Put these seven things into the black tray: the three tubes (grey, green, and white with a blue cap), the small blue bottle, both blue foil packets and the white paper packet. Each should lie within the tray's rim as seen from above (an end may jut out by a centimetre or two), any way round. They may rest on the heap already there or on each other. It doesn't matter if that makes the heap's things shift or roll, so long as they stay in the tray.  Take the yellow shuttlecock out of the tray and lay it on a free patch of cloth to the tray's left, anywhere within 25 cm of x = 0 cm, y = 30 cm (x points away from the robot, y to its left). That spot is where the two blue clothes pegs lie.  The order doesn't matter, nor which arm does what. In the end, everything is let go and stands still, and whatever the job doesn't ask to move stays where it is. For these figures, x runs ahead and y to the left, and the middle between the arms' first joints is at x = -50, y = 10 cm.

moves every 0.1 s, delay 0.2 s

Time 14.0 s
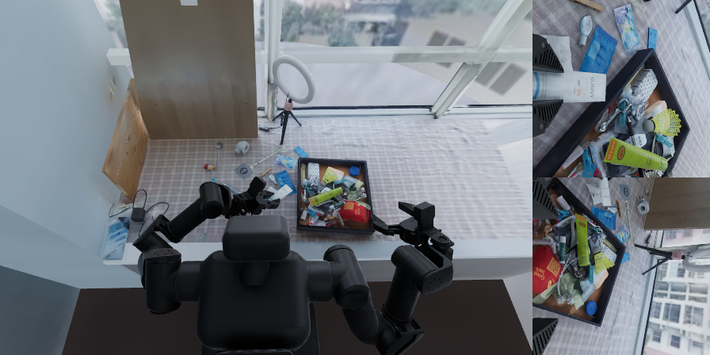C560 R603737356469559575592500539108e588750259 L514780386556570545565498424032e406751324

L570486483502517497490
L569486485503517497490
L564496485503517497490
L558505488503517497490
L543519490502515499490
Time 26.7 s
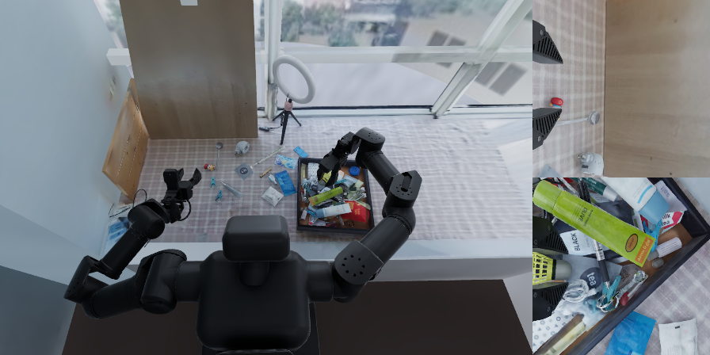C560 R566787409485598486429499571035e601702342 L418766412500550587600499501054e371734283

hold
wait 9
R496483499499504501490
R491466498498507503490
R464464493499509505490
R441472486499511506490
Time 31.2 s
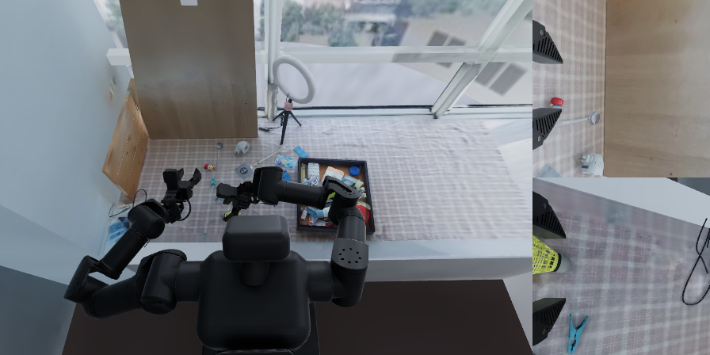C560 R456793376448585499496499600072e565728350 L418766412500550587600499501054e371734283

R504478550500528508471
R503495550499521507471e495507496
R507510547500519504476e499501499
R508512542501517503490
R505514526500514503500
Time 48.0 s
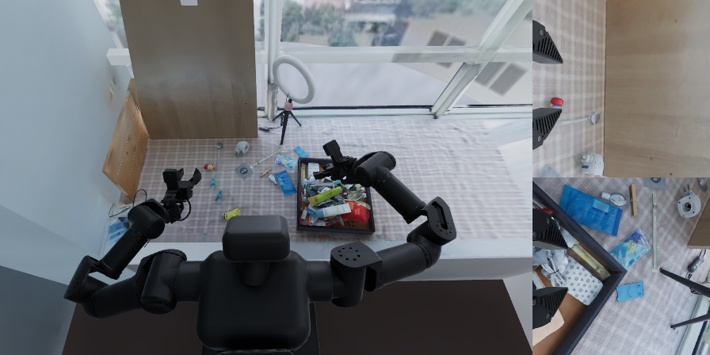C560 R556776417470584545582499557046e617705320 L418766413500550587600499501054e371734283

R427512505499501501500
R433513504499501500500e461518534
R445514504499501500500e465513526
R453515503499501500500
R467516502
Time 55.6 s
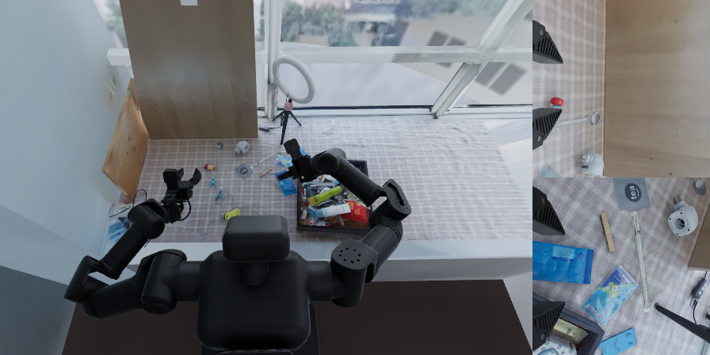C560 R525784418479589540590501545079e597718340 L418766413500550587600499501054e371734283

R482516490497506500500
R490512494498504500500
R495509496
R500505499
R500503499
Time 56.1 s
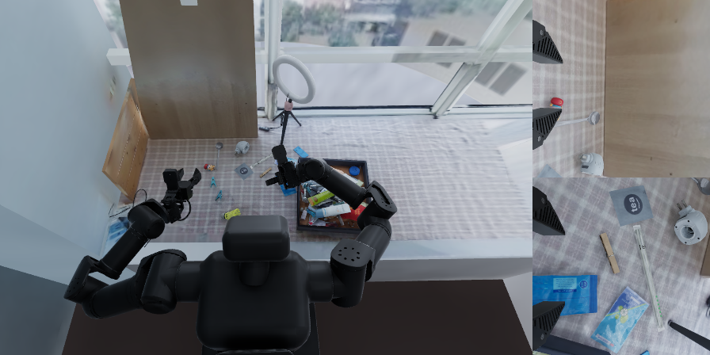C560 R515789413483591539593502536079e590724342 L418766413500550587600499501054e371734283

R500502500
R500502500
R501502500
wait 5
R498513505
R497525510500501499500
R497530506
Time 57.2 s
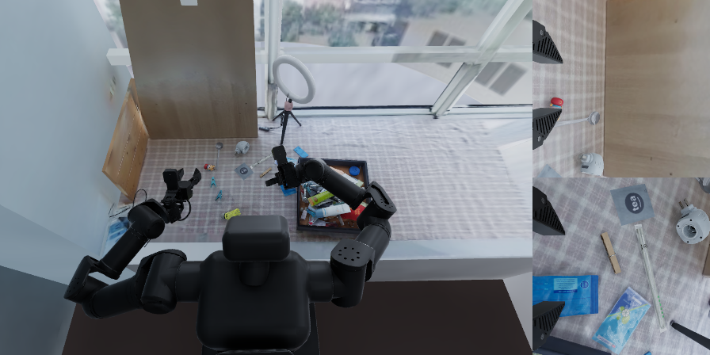C560 R515792414483590539593502536079e589725342 L418766413500550587600499501054e371734283

R496527503
R498518501
R499511499
R490504497
R481502494
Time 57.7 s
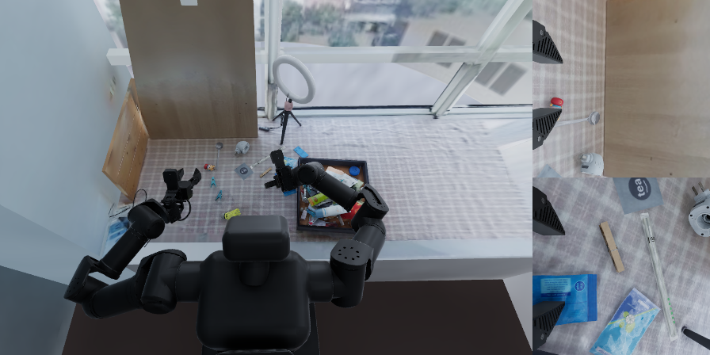C560 R514802416484591539594501535079e585728342 L418766413500550587600499501054e371734283

R477501492
R481502493
R487502495
R491501496
R497490497
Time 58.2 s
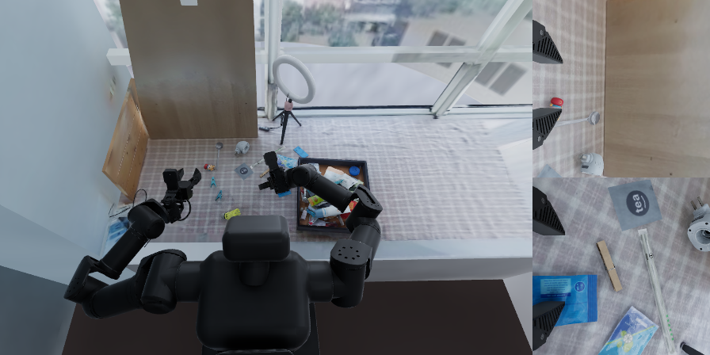C560 R507803415484591539594501535079e582729343 L418766413500550587600499501054e371734283

R501480498
R512481504
R522489509
R523497507
R518498506
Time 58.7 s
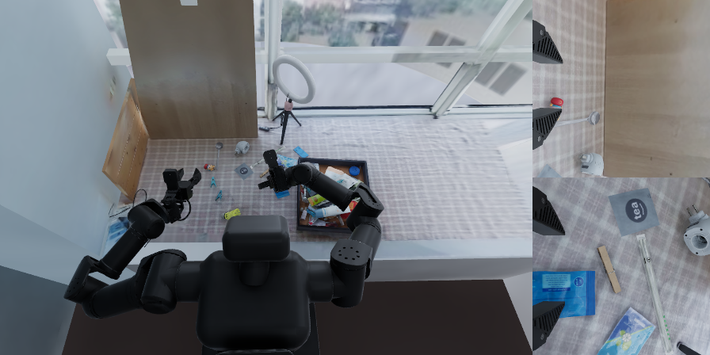C560 R510799414484591538594502535079e583728343 L418766413500550587600499501054e371734283

R510497504
R507497504
R502497502e504494501
R501497502
R500497501
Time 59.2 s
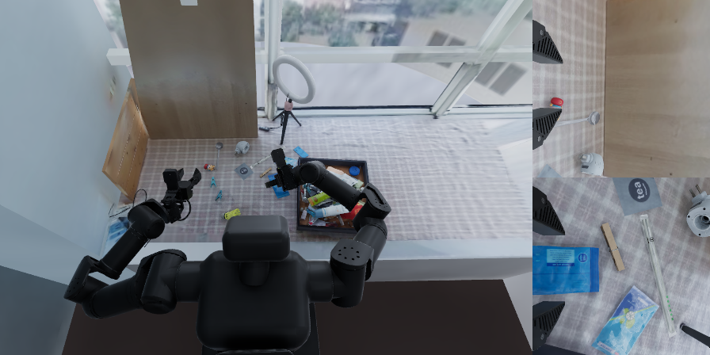C560 R515799416484591538594501535079e587726342 L418766413500550587600499501054e371734283

R499497501
R499497501
R499498500
R499498500
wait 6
R500509499
R501518498
R501519496
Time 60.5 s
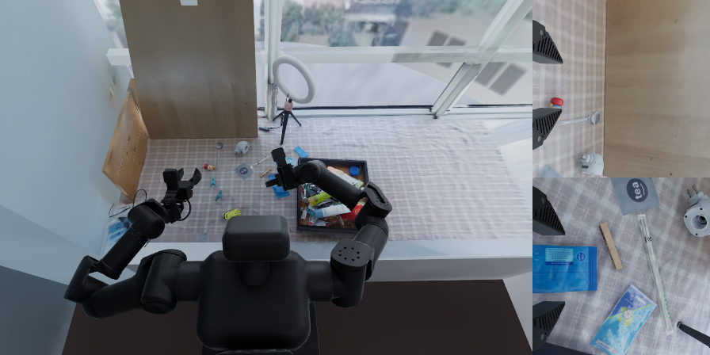C560 R515798416484591539594501535079e588726342 L418766413500550587600499501054e371734283

R500514496499499500500
R499506499
R500504499
R500502499500500500484
R500501499500500500484
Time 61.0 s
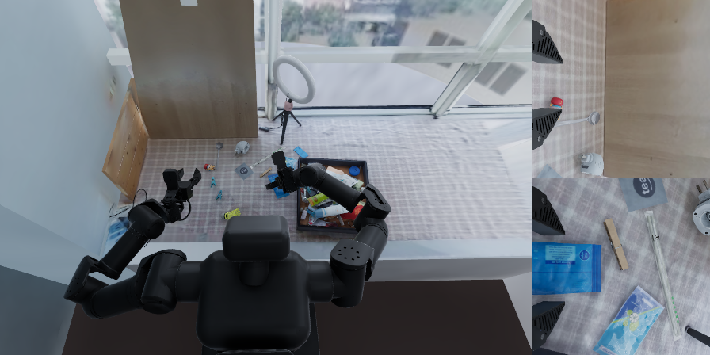C560 R515803416484591539593502536079e588727342 L418766413500550587600499501054e371734283

R500500499499500500468
R500499499499500500476
R500501499499500500483
R500502498500500500489
R500502498500500500489
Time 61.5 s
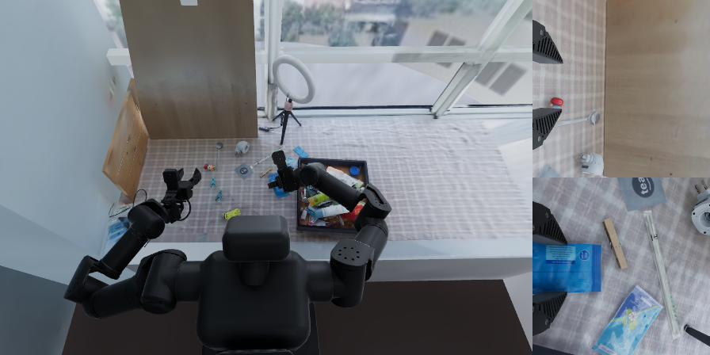C560 R515803416484591539593502536057e588727342 L418766413500550587600499501054e371734283

R500502498500500500489
R500502499
R500502499
R500502499
R500502499
R500502499
R500502499
R500485499501495501490
R501468499503491502490
R509444506507485505490
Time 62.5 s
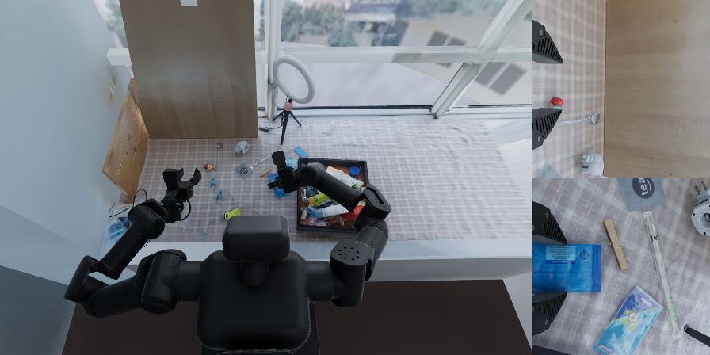C560 R515802414482591538592502538057e591724341 L418766413500550587600499501054e371734283

R515430508510480506490
R533429513511480505490
R541435513511480506490
R552441514510482504490
R553444513508482503490
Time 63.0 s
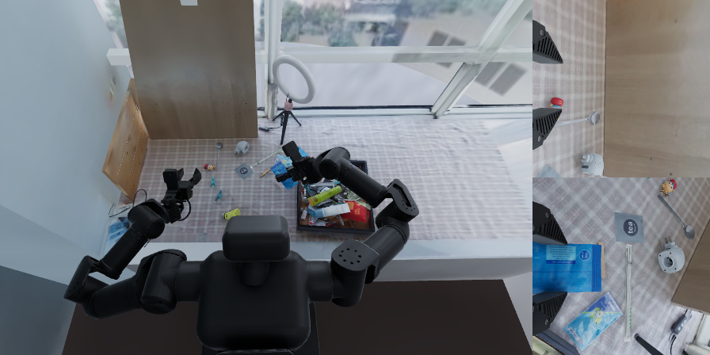C560 R522777416462583539576504565057e603712336 L418766413500550587600499501054e371734283

R553444513504485499490
R554446513501488495490
R556468515499485493490
R559491515498482491490
R548532509497484491490
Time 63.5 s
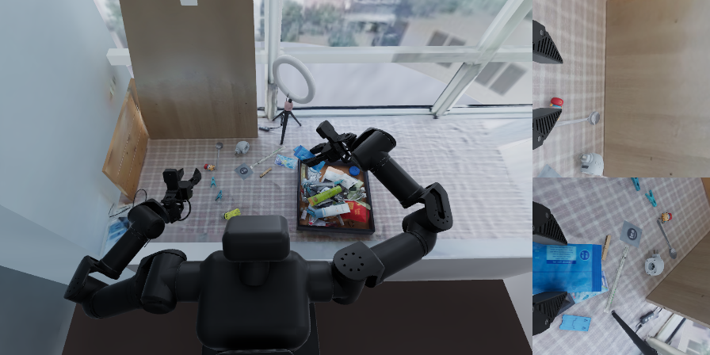C560 R547751421450581530552500586057e615698327 L418766413500550587600499501054e371734283

R532556507498487493490
R520567500496489495490
R518563499496491495490
R515552501497492496490
R513545500497493497490
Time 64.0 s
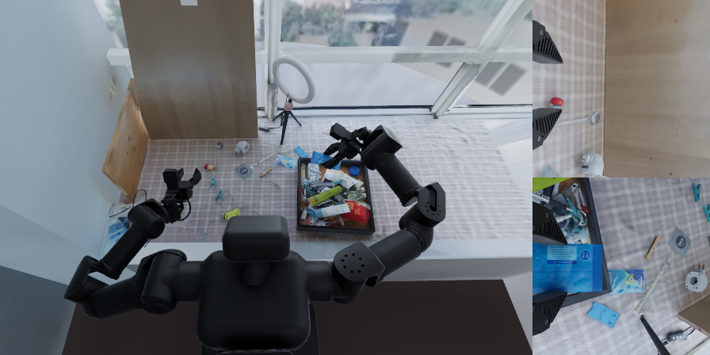C560 R566769426455588516528497596057e612700330 L418766413500550587600499501054e371734283

R510535500498495497490
R508528500498496498490
R505518500499497499490
R504512500499498499490
R502506500500499499520
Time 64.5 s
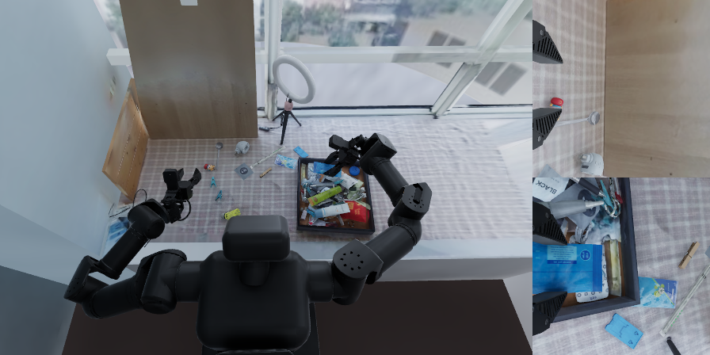C560 R571787426458590508517499599057e607706335 L418766413500550587600499501054e371734283

R500503500500500500520
R500501500500500500517
R500500500500500500507
hold
hold
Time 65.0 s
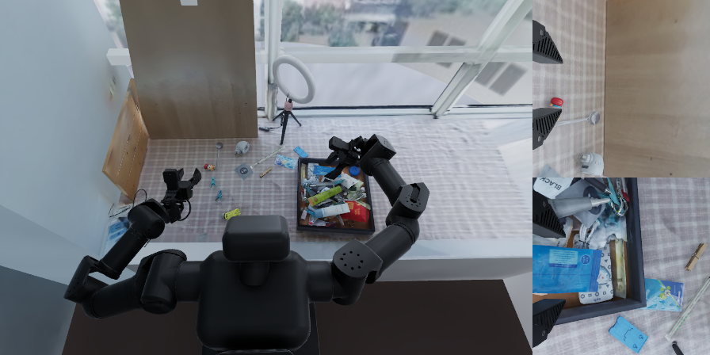C560 R571789426459591507516499599075e606707336 L418766413500550587600499501054e371734283

hold
R498485501500502500500
R495470503500503500500
R471468516501504500500
R449475526501506500500
R433491529501504501500
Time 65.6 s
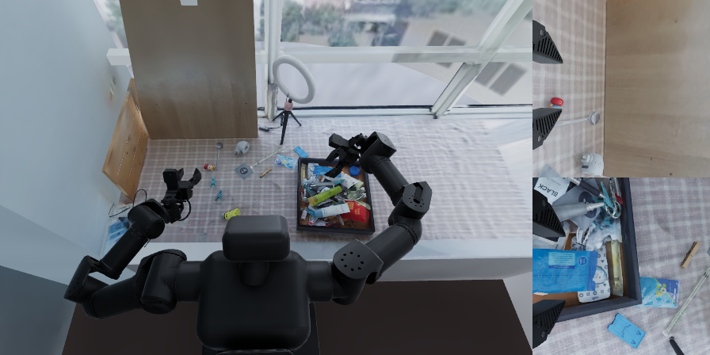C560 R570784427460591508520500598076e606705337 L418766413500550587600499501054e371734283

R434502530501504501500
R443511527500504501500
R447511524
R458511521500503500500
R464512517500503500500
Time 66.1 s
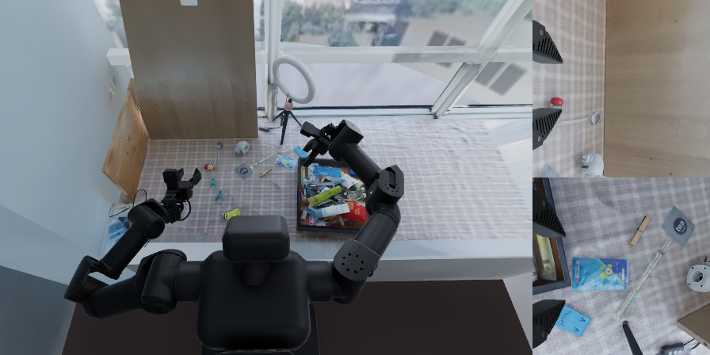C560 R542784440460591512528500596076e590706349 L418766413500550587600499501054e371734283

R475513512500503500500
R482514508500503500500
R490512504
R494508501
R499503501
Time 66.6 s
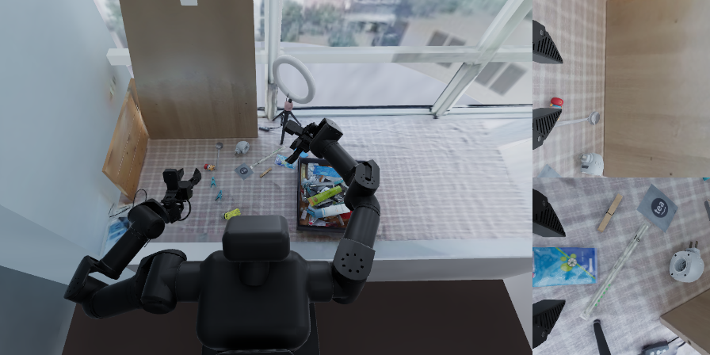C560 R528790447461591514532499595076e576709356 L418766413500550587600499501054e371734283

hold
hold
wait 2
R492512501500498500500
R485524502500496500500
R488531499499497500500
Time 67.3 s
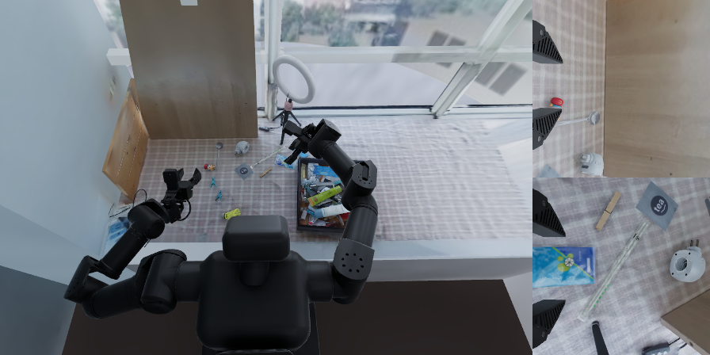C560 R526792448460591515532499595076e572710356 L418766413500550587600499501054e371734283

R496529499
R501520499
R500513498
R501506499
R501503499
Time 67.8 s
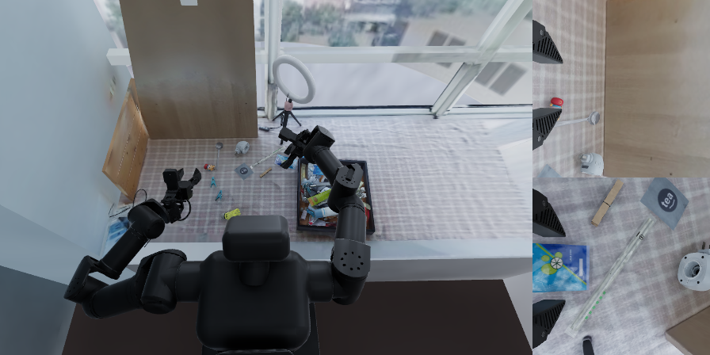C560 R523802448460591513529499596076e563714357 L418766413500550587600499501054e371734283

R501500500500499500488
R501499500500499500488
R501499500500500499471
R501498500500500499477
R501498500500500500483
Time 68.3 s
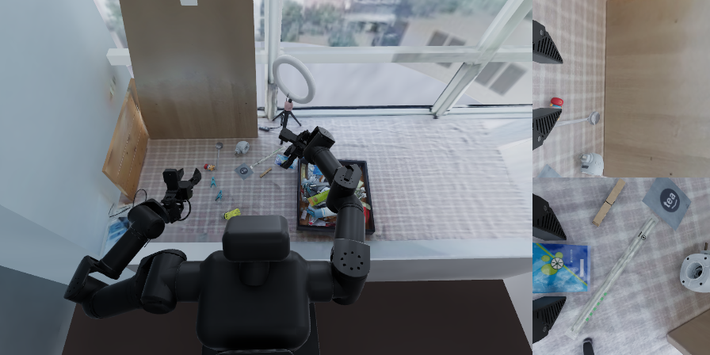C560 R523803448460591513529500596065e562715357 L418766413500550587600499501054e371734283

R502499500500500500486
R501499500500500500486
R500499500500500500486
hold
hold
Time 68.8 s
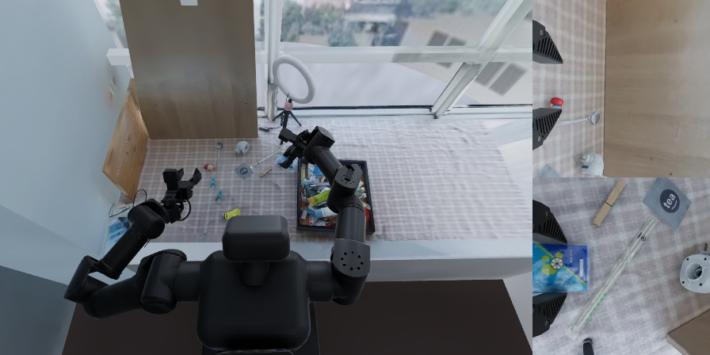C560 R523803448460591512529500596059e563714357 L418766413500550587600499501054e371734283

R499484501
R497468501500499500490
R503446499501496500490
R511435493501495500490
R535448485502496500490
R552467476501496500490
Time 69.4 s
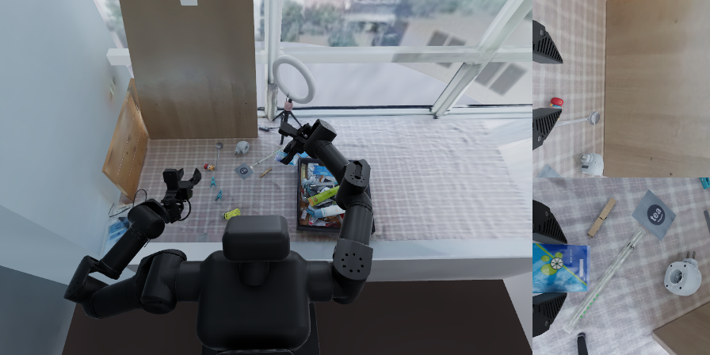C560 R524786445460591510526501597059e575708355 L418766413500550587600499501054e371734283

R567489470500497499490
R565496470
R559504471500498500490
R553509473499497500490
R543515478
